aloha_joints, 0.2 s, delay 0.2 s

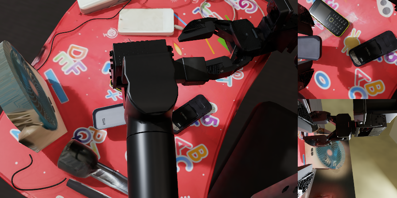R joints 6 -17 28 -44 -39 -69 54, 304 -118 128, 63 76 17, 77 -64 0, 63. L joints -24 19 -58 -97 -70 6 -91, 346 33 65, 8 4 -100, -63 77 -2, 50. Camera 126 324 985, 20 -33 -92, -85 -52 0
[-0.417, 0.334, -1.006, -1.689, -1.217, 0.104, -1.593, 0.61, 0.109, -0.296, 0.486, -0.776, -0.683, -1.212, 0.945, 0.77]

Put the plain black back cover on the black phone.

[-0.483, 0.351, -0.885, -1.655, -0.870, 0.033, -1.619, 0.48, 0.123, -0.303, 0.493, -0.815, -0.630, -1.197, 0.881, 0.78]
